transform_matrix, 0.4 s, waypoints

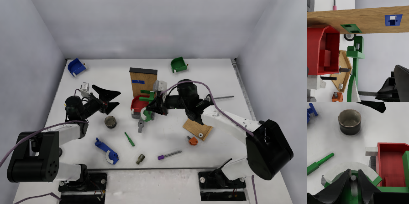R 273 17 190, 12 96 -25, 99 -12 1, 8. L 341 167 160, 74 -65 -14, 0 -22 98, 92. Camera -109 9 852, 53 -2 -85, -2 -100 1
right matrix: 0.021 0.993 0.120 0.273 0.250 -0.121 0.961 0.017 0.968 0.009 -0.250 0.190; gripper: 0.008
left matrix: 0.670 -0.001 0.742 0.341 0.725 -0.216 -0.654 0.167 0.161 0.976 -0.144 0.160; gripper: 0.092

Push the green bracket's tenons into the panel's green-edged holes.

right matrix: 0.026 0.993 0.119 0.277 0.257 -0.122 0.959 0.017 0.966 0.006 -0.258 0.181; gripper: 0.000
left matrix: 0.676 0.002 0.737 0.341 0.720 -0.219 -0.659 0.167 0.160 0.976 -0.150 0.160; gripper: 0.093
